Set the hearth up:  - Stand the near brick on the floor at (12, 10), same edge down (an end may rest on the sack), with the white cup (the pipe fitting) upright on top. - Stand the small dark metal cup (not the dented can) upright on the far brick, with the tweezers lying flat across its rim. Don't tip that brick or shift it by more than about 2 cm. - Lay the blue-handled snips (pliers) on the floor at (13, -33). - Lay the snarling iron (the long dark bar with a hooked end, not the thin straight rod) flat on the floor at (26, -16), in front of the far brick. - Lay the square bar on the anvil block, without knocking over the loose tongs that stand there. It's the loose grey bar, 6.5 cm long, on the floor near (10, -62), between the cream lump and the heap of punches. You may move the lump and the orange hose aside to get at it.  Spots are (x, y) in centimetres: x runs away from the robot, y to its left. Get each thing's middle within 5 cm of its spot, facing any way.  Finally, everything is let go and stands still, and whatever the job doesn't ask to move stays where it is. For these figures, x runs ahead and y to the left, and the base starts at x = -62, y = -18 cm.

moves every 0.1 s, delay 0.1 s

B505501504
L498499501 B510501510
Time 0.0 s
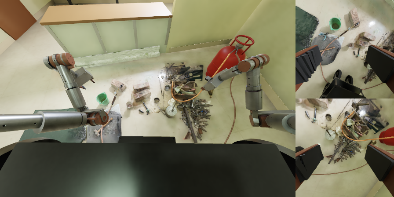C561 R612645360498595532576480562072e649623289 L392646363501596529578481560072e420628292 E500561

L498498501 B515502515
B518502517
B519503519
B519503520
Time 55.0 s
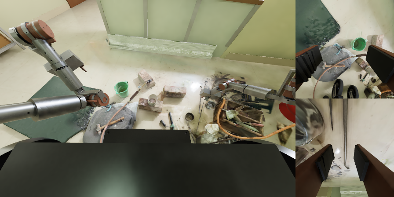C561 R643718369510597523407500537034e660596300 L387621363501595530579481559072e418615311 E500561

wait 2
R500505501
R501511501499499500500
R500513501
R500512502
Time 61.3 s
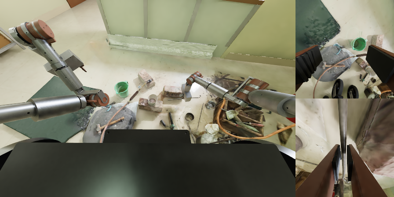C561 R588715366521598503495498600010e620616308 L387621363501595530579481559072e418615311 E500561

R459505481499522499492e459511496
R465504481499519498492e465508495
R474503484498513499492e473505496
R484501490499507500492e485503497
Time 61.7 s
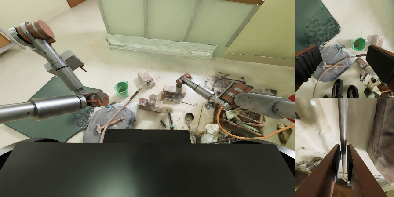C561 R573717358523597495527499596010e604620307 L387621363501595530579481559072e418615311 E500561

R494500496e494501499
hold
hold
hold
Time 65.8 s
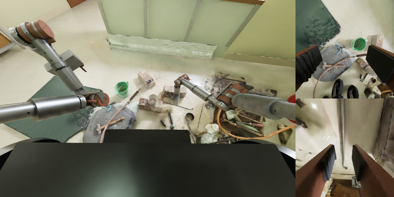C561 R571719357522597494533499594027e603621306 L387621363501595530579481559072e418615311 E500561

R538505501507507504500e552503489
R544504493507509505500e563500485
R547502482506509506500e570494481
R546499471504508506500e571488478
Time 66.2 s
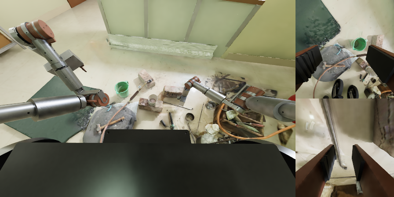C561 R586720356514599502545492589027e625621300 L387621363501595530579481559072e418615311 E500561

R542496460501507506500e567482476
R536493454499506506500e560478476
R529492454497505505500e549478479
R522493461497504504500e536481484
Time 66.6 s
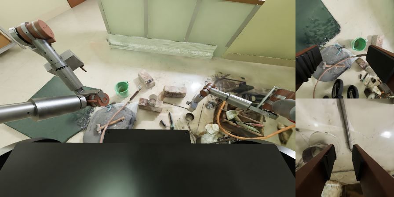C561 R601718338504600503555496583027e651615290 L387621363501595530579481558072e419615311 E500561

R514495476498503502500e521487490
R506498490e507495497
hold
hold
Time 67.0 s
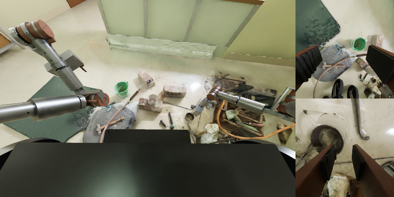C561 R605716329501600500558499581027e660610286 L387621363501595530579481559072e418615311 E500561

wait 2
R499506500
R499511499
R499512498
R498513498
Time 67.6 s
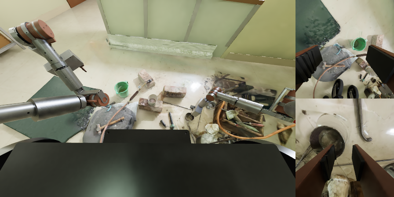C561 R605719329500600500558499581027e659611286 L387621363501595530579481559072e418615311 E500561

R499513499
R499513499
R499513499
R500512499
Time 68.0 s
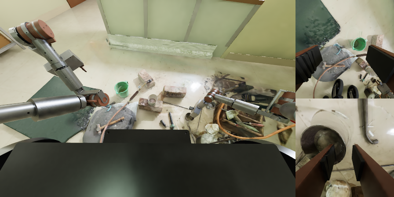C561 R604725329500600500558499581027e656614285 L387621363501595530579481559072e418615311 E500561

R500511499
R500510500
R500509500
R500508499
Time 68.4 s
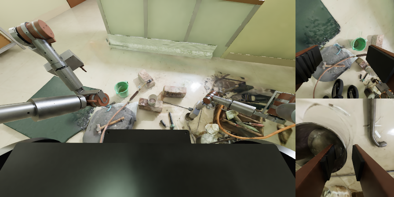C561 R604729329500600500558500581027e654616285 L387621363501595530579481559072e418615311 E500561

R500504500500500500474
R500501500500500500474
R499500500500499500493
R500500500500500500493
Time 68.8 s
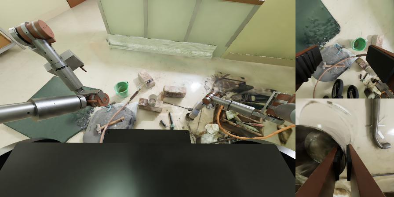C561 R604730329500600500558500581008e654617285 L387621363501595530579481559072e418615311 E500561

R500500500500500500493
R500495500
R500490500
R501488501
R501488501
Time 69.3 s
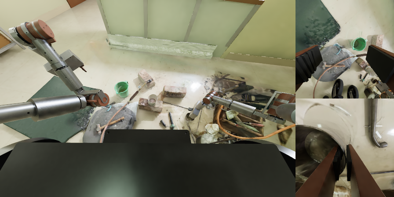C561 R604728328500600500558500582008e655616285 L387621363501595530579481559072e418615311 E500561

R501488500
R500488500
R500489501
R501488501
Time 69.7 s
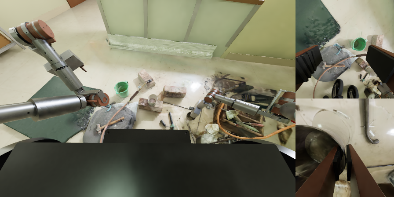C561 R604723328500600500558500582008e657613285 L387621363501595530579481559072e418615311 E500561

R501488501
R500488501
R500488500
R501488500
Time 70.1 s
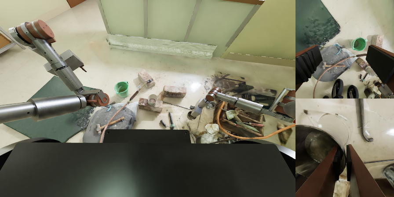C561 R604717329500600500558500582008e659610286 L387621363501595530579481559072e418615311 E500561

R501488501
R500488501
R500488501
R500488501
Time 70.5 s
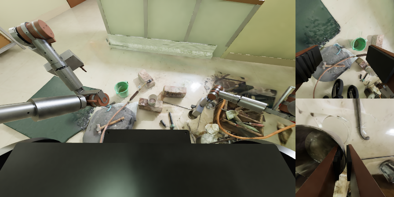C561 R604712328500600500558500582008e661608287 L387621363501595530579481559072e418615311 E500561

R500493501
hold
hold
hold
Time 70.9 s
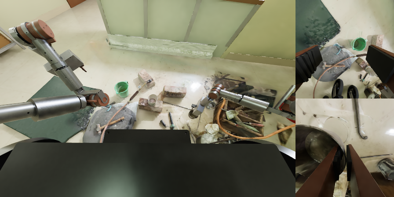C561 R604710328500600500557499582008e661607287 L387621363501595530579481559072e418615311 E500561

R499500508501503500493e497502502
R496497530504510499493e489507507
R490493556507519499493e477513515
R485487573509528500493e465516521
R481481580508534501493e456516526
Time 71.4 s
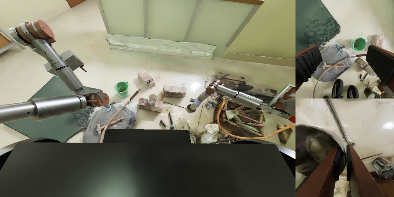C561 R602707345503600507575493566008e655610292 L387621363501595530579481559072e418615311 E500561

R477477579507538503493e448513530
R473475569505541504493e443509530
R470476554500541506493e440504529
R465478538497538507493e442499527
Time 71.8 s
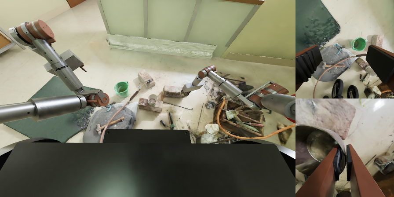C561 R595698377506599512599492510008e633615304 L387621363501595530579481559072e418615311 E500561

R462482523495534506493e446495522
R464486511494527505493e454493517
R469490503494519505493e466493512
R480494500496511503493e480495507
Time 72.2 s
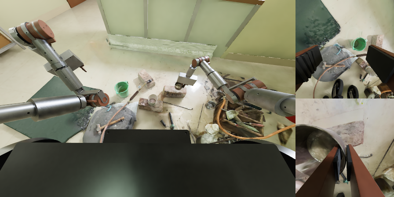C561 R581691386502600502593499463008e613613313 L387621363501595530579481559072e418615311 E500561

R492497500499503501493e493498502
hold
hold
hold
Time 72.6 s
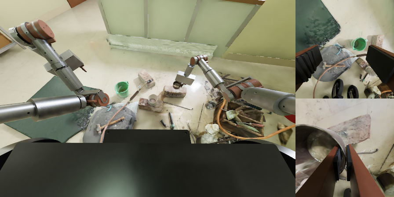C561 R577690386500600500591500458008e608612315 L387621363501595530579481559072e418615311 E500561

hold
R500506500
R500511500
R500512500
R499512500
R500512500
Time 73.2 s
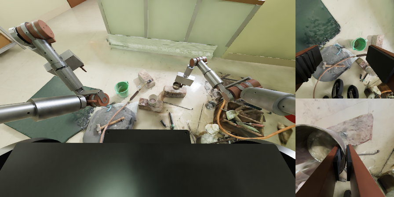C561 R577694386500600500591500458008e607612315 L387621363501595530579481559072e418615311 E500561

R500512499
R500513499
R500513500
R499510500
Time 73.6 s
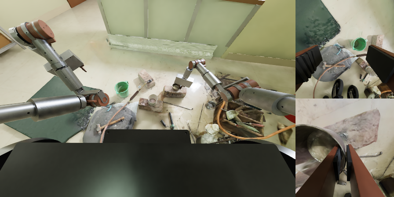C561 R578700386500600500591500458008e605613315 L387621363501595530579481559072e418615311 E500561

R499508499
R500507500
R500506500
R499503500500501500523
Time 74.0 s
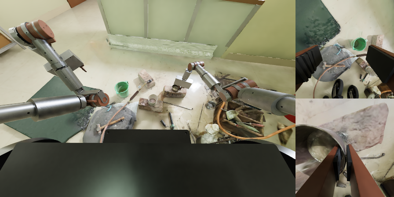C561 R578703386500600500591500458008e604612315 L387621363501595530579481558072e419615311 E500561

R500501500500501500523
R500500500500500500512
hold
hold
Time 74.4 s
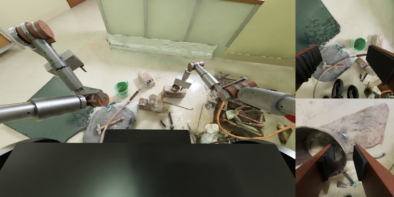C561 R577703386500600500590500457031e604612315 L387621363501595530579481559072e418615311 E500561

hold
R500495500
R500489500
R500487500
R500487500
R501487500500500500508
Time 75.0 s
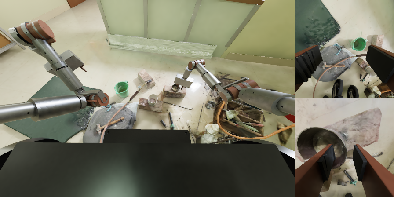C561 R577699386500600500590500457031e605612315 L387621363501595530579481559072e418615311 E500561

R501488500500500500508
R500488501
R500487501
R501487500
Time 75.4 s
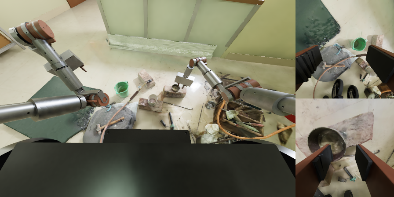C561 R577693386500600500590500457038e607612315 L387621363501595530579481559072e418615311 E500561

R500487500
R500487500
R500487501
R501493501
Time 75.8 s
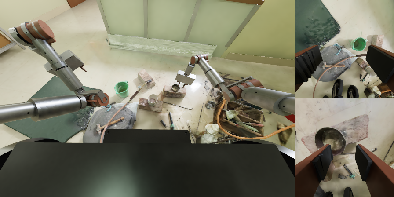C561 R577688385500600500590500457038e609612315 L387621363501595530579481559072e418615311 E500561

hold
hold
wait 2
R502501500501500499500e503501499
R510505499503499497500e511505495
